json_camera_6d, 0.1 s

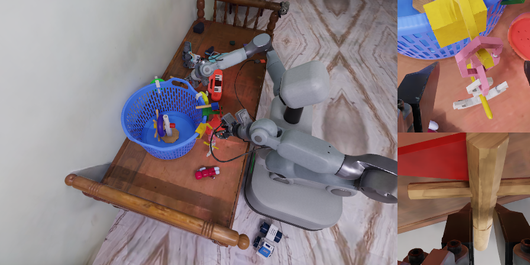R -128 -375 1495, -62 8 78, -57 63 -53, 14. L 95 -12 979, -46 -3 88, 76 -52 38, 56. Camera 1180, 0 -51 -86
{"right": {"position": [-0.128, -0.375, 1.495], "rotation": [0.532, 0.775, 0.342, -0.574, 0.626, -0.528], "gripper": 0.014}, "left": {"position": [0.095, -0.012, 0.979], "rotation": [-0.452, -0.851, -0.268, 0.761, -0.525, 0.381], "gripper": 0.056}}

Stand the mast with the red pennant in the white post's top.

{"right": {"position": [-0.127, -0.385, 1.475], "rotation": [0.510, 0.800, 0.315, -0.600, 0.594, -0.536], "gripper": 0.000}, "left": {"position": [0.096, -0.012, 0.973], "rotation": [-0.452, -0.849, -0.274, 0.756, -0.527, 0.388], "gripper": 0.057}}
